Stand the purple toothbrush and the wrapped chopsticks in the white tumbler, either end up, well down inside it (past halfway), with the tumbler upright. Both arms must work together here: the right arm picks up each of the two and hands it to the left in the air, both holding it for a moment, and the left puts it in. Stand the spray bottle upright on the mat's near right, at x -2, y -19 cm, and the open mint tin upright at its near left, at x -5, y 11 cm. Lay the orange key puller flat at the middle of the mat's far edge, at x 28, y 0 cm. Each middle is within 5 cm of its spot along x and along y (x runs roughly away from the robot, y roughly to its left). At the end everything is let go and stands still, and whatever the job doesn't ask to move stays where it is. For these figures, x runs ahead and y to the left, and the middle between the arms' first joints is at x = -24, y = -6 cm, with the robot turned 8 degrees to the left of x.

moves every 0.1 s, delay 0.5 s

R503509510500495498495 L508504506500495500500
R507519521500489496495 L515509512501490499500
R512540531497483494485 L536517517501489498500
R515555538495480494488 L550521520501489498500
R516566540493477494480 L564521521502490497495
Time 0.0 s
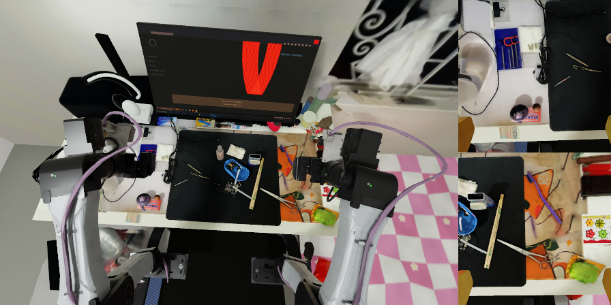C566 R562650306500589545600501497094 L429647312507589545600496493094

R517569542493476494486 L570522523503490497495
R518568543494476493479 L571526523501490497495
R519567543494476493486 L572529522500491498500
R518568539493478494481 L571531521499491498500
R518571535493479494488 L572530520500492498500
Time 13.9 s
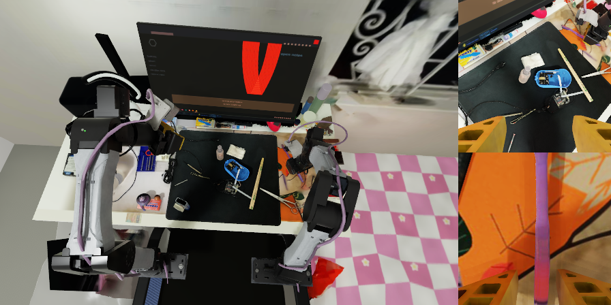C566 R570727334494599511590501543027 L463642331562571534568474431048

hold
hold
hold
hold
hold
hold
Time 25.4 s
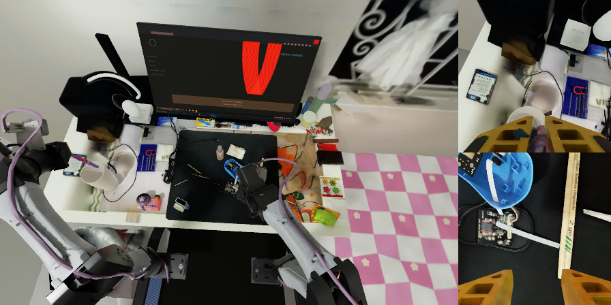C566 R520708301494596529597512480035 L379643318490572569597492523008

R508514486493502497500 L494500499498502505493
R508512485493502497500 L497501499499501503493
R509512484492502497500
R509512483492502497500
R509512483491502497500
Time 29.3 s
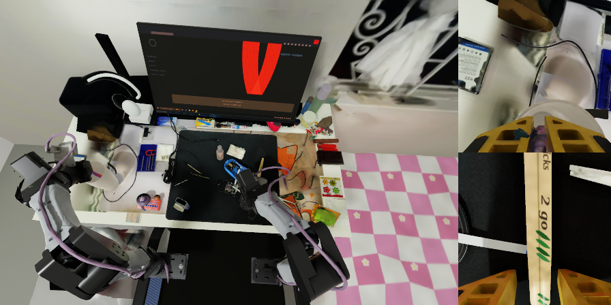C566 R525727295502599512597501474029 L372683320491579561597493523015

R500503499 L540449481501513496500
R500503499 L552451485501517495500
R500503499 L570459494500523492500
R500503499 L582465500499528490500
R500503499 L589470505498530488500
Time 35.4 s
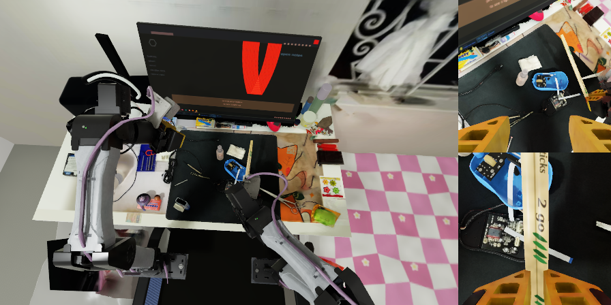C566 R512707303490579560599512501008 L464641331563570534567472431042

R442437528548465514493
R450443524545468513493
R462454520534476510493
R471460519526483509493
R480457514521490509493
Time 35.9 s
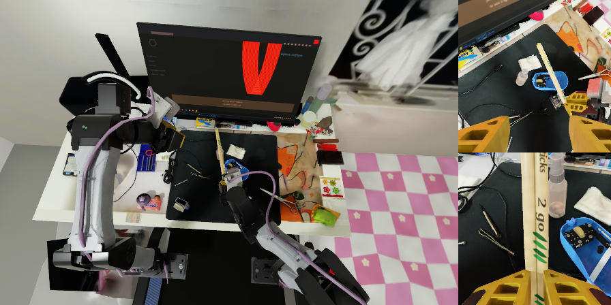C566 R492701314455547576588510546008 L464641331563570533567472431042

R487461509517493508493
R492467504514496506493
R495471503512497505493
R496474504511498504493
R496476503510498504493
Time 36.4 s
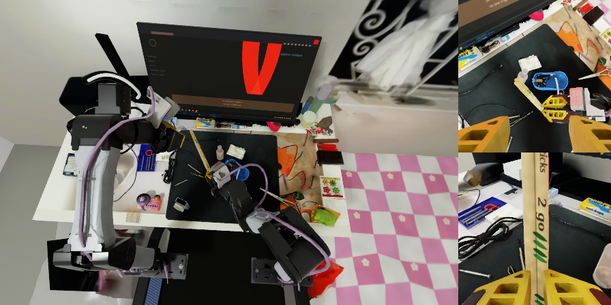C566 R480698321434525570573503568008 L464641331563570533567472431042

R496478503508498504493
R498482503506499503493
R499489502504500502493
R500493501
R500496500
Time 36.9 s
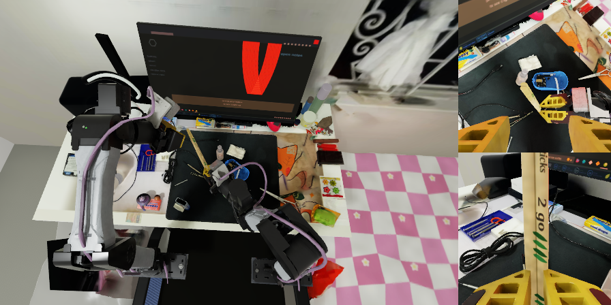C566 R478694321431519570571500570008 L464641331563570533567472431042

hold
hold
hold
L502499504503499500500
L504497507505498500500
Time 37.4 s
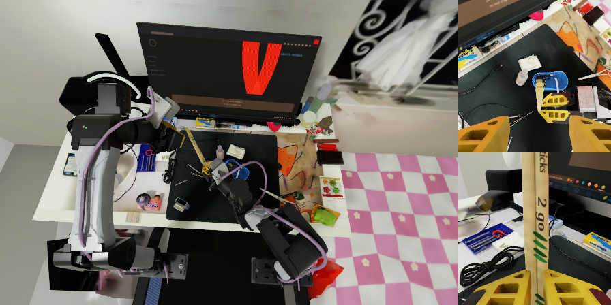C566 R478690322430514570570498571008 L464641331563570533567472431042

L510502511505498499500
L514503514506498499500
R501502500 L516507514505498500500
R501503500 L516509515504498500500
R500503500 L511509511503498501500
R500503499 L507509508501498502500
R500502500 L502505506502498502496
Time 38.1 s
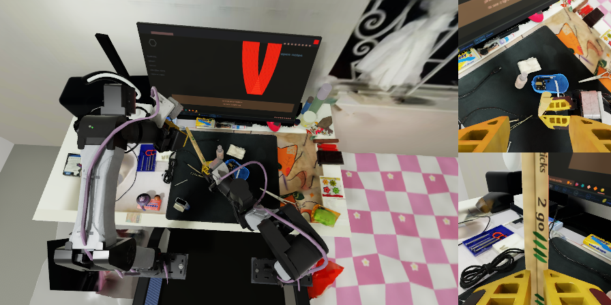C566 R478689322430513570570498571008 L468644333565569533566471431042

R501502500 L499501505502498502500
R501502500 L497500505502498503500
L496499504502498503500
L496499504502498503500
L496499504502498503500
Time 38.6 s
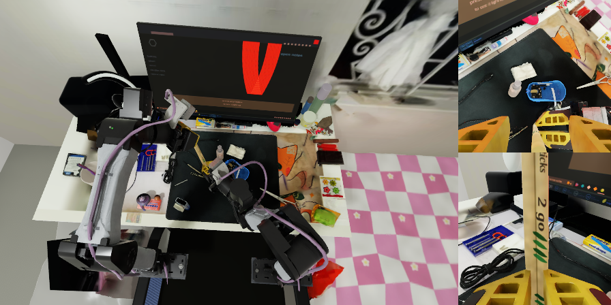C566 R478689322430513570570498571008 L474649336566568532565469430042

L497498504502498502461
L498498503502499501461
L499497502502500501483
L499497502
L499497502
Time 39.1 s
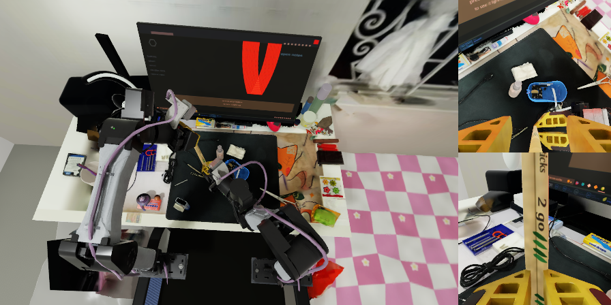C566 R478689322430513570570498571008 L474649336565568533566470431039

L499497502
L499497501
L499497501
L500498501
L500498501
R500502500
R500502499
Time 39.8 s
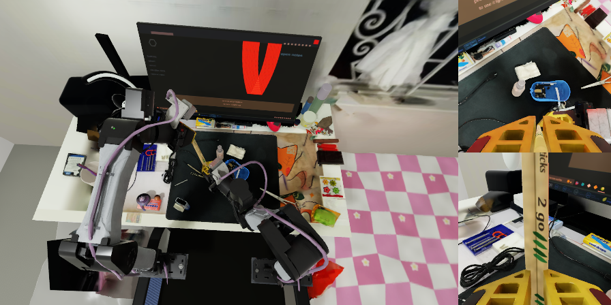C566 R478689322430513570570498571008 L473649336564569533567472431005

R500502498499500500528 L498499500500499500496
R502502496499499499528 L496499500499498500496
R509509491496501497522 L486496497498495501496
R515514486493502495500 L476495494496492502496
R523522483483505490500 L459489491495486504496
R530528483475508485500 L447483487494482505496
R535533490465512478510 L437479482496479506496
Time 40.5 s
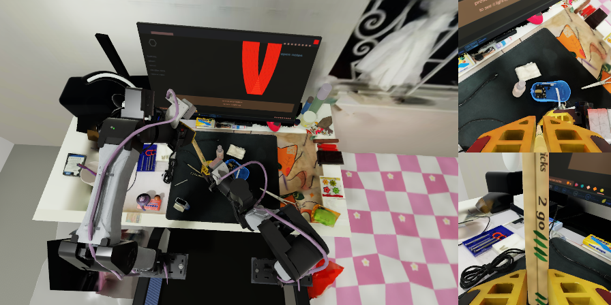C566 R478689322430513570570498571034 L473648337564569535567473431005

R538543493456515473510 L433478477497478507496
R535540502452517470512 L431483472496478506496
R535534504451518470507 L431487472496479506496
R533525506453518471510 L430495474494479505496
R531522507455518472507 L430500476493479505496
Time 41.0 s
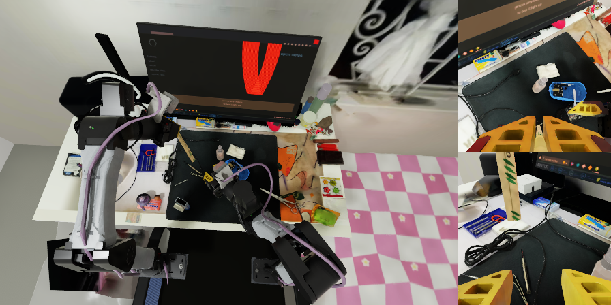C566 R485691317436531570574501567040 L456640338553571547580478444005

R525519510462515477509 L431499477494479504496
R519514512470513482505 L431499478494478504496
R512512510480509489500 L430498481496478504496
R506509509489506494500 L429496483498478504496
R505509501493503497500 L432499484499479504496
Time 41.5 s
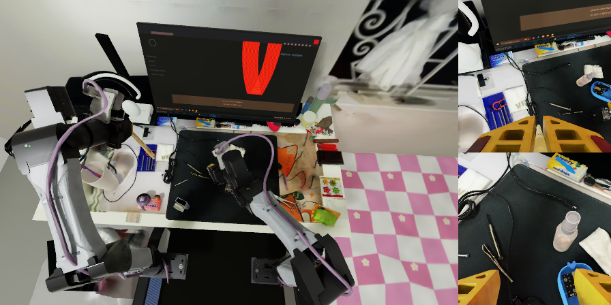C566 R492692329465575556586503550057 L423631331528572563595487473005

R504507499495502498500 L435503485499480503496
R504506500496502498500 L452509488498485501496
R502505501497502499500 L464510492498488500496
R502505501497502499500 L481510496498494499496
R502506501497502499500 L492509499498497498496
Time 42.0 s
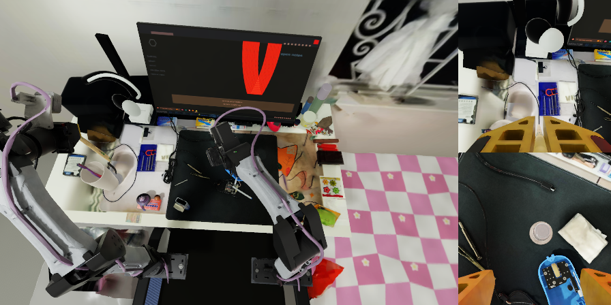C566 R493693336480588543591501542062 L391623322498571570600497506005

R502505501498502499500 L497510501498499497496
R502503500 L498510501498499497496
L498511501498499497496
L498511500498499496496
L499510500498499496496
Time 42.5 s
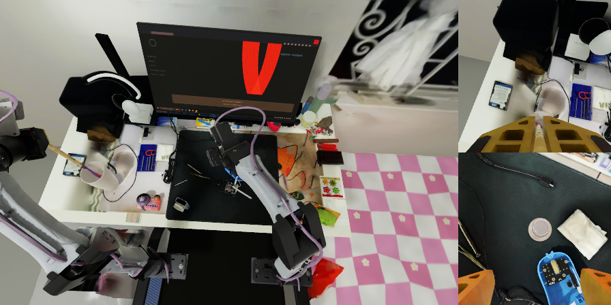C566 R494694336481589541591501541062 L378623317485571569598501520005

L500506499499499497496
L501505500
L501503500
hold
hold
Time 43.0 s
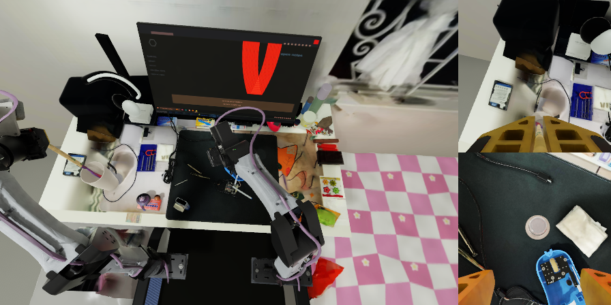C566 R494695336482590541592500540062 L377625317486572568598500521005

hold
R496507508502500501500 L500496501503501504496
R493515514503500502500 L498493502506501507496
R491530522503500502495 L498505504507501508496
R490542525503500501495 L499512504509502509496
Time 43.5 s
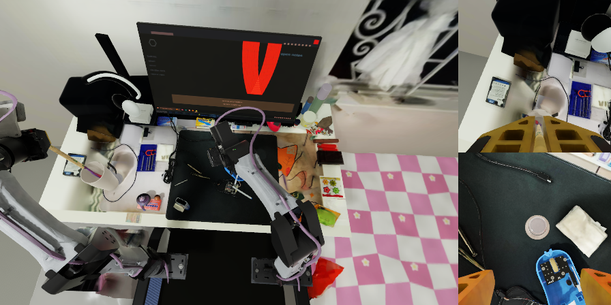C566 R494695336482590541592500540062 L377626317486573567598498522005

R490544525502499501492 L499524503509502508496
R491540522502499501494 L496529505510503508496
R493529515501499501494 L493537503510502508496
R495520511 L492542501510502507496
R496509506501499501465 L494543499509502506496
R497503504501499501466 L495540499509502506496
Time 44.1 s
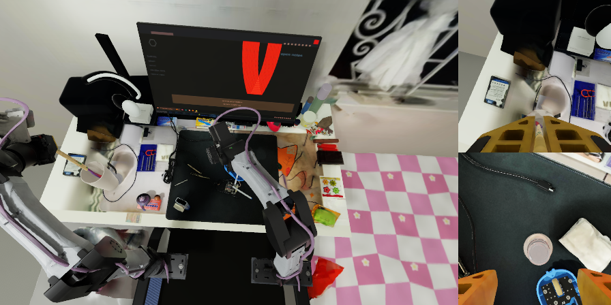C566 R492705342482589542592500539056 L377636317486571568598499522005

R497502503501498501482 L497532500507503505496
R497502503501498501490 L499525500506503505496
R498498500501498501490 L500513502505503505496
R499495498500498500490 L502507502504503504496
R501489495 L502498502503503504496
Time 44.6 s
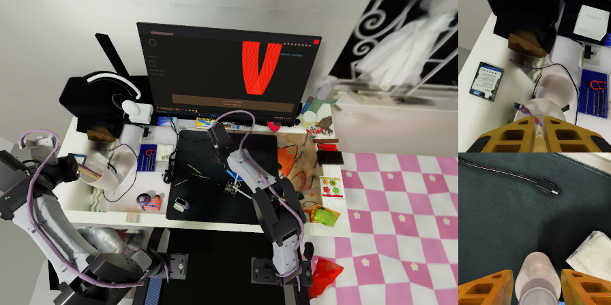C566 R491714345482589541592500539027 L376662314486570570597496524005

R503483491498498499490 L503494501503503503496
R505468488498498499490 L505493500502503502530
R506454485498498499490 L507493499501503502530
R509440483503497502490 L510488491500503500522
R511435480507496504490 L513484483499503499500
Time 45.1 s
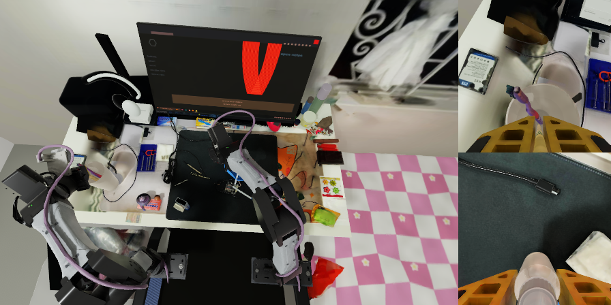C566 R491714345482589541592500539027 L376673313487570570597495524005

R523450463506496504490 L518476473497498498500
R533472447504496503490 L521468467497493497500
R542496431500496500490 L532470467496483497500
R544504429499496500490 L538477466495473496500
R543509430500495500490 L549494480496467494500
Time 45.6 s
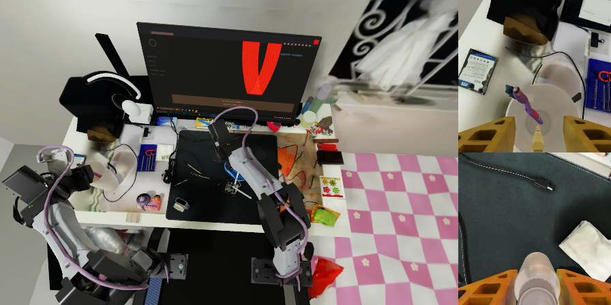C566 R493700343482589542592500539027 L377673311487570570597494524034

R542512430500494501490 L553512491497463492500
R541520431500494500490 L547531513497464490505
R540525432500494500490 L536537528498464490505
R535530440499495500490 L522547543497464492505
R531532446498495500490 L514556554496466494500
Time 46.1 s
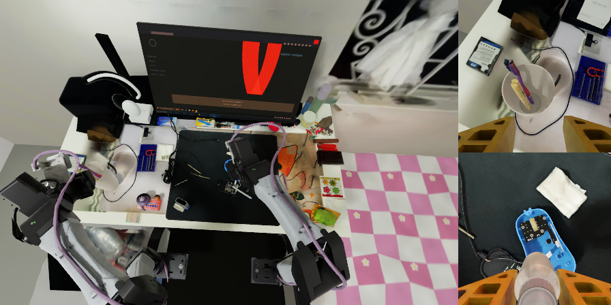C566 R512695318482589542592500539027 L390660302476570567592494539034

R521530461497497500490 L510561554495466495500
R514527470496498500490 L511560552494468496500
R504518482497497501490 L510548557498471498500
R500511489498496501490 L508540565501473499500
R497507492499496502490 L500538561502480500505
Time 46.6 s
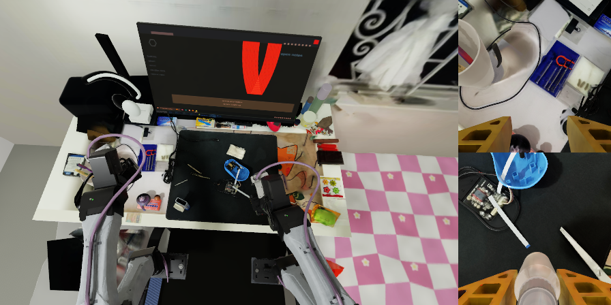C566 R531704294483588544593499538027 L412679315471581551577488563040

R496505493499496502490 L493538555501486501505
R496505493499497502490 L482533539501492503500
R496505493499497501490 L475527529501496504500
R497505494499497501490 L474518514500497505500
R497504496 L478511508499498505500
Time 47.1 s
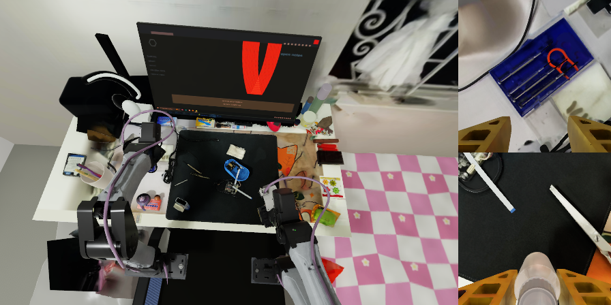C566 R535709288485590542593499537027 L418709339466589529552492585043

R498502498 L488503505499500505500
L493499503499501504500
L495498502498501504500
L496498501498501504500
L497498500498501504500
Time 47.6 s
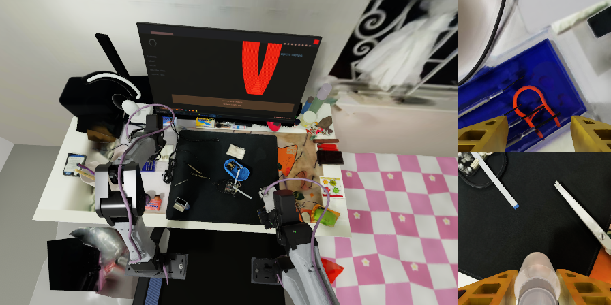C566 R535710287483590541592500539027 L411720346464590526545492589045

L497499499497501504500
L496499498497501504500
L497500498497501504500
L498501496497500503500
L499501497
